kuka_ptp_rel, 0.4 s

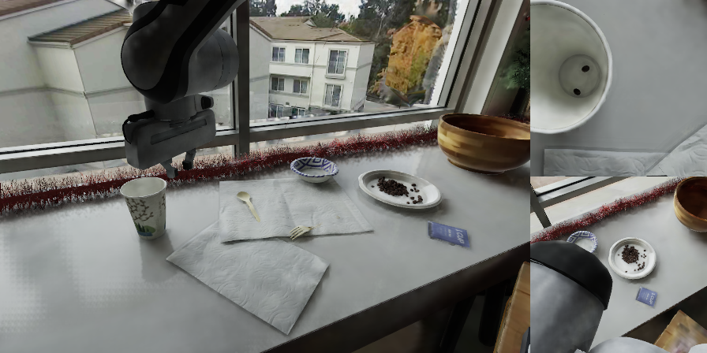R joints 14 36 2 -96 -1 131 46, 651 184 157, -2 0 -100, 27 -96 0, 29. Camera 169 423 405, 62 -63 -46, -70 -71 2

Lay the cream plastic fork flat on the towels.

PTP_REL {A1 -3.85, A2 -4.87, A3 1.34, A4 -9.47, A5 -1.03, A6 4.62, A7 -11.51}
GRIP(30.8)
